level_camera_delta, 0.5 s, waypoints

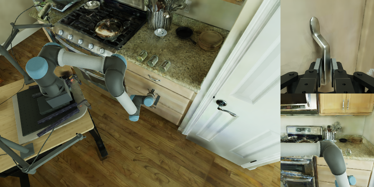R 99 1335 843, 14 69 71, -38 70 -61, 12. Camera 1017, -1 84 53, 100 1 0

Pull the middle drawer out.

R455498428500500500488
